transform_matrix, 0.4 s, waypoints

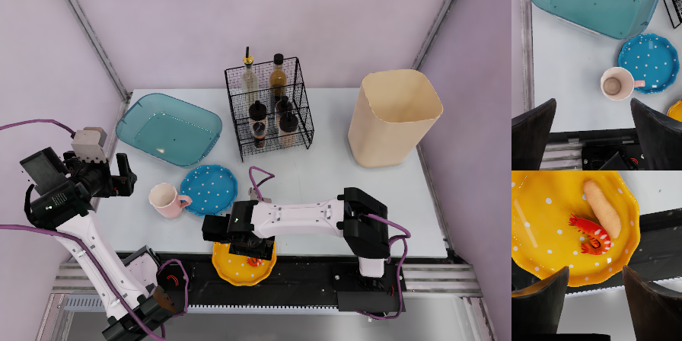R 55 20 84, 24 -7 -97, -19 -98 3, 62. L 186 354 290, 81 -7 -58, -8 -100 1, 86. Camera -198 -23 943, 52 4 -86, 1 -100 -4
right matrix: 0.951 -0.193 0.241 0.055 -0.180 -0.981 -0.073 0.020 0.251 0.026 -0.968 0.084; gripper: 0.062
left matrix: 0.577 -0.077 0.813 0.186 -0.039 -0.997 -0.066 0.354 0.816 0.006 -0.578 0.290; gripper: 0.086

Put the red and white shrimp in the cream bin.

right matrix: 0.948 -0.201 0.245 0.057 -0.190 -0.979 -0.068 0.019 0.253 0.018 -0.967 0.022
left matrix: 0.577 -0.078 0.813 0.186 -0.040 -0.997 -0.067 0.354 0.816 0.006 -0.578 0.290
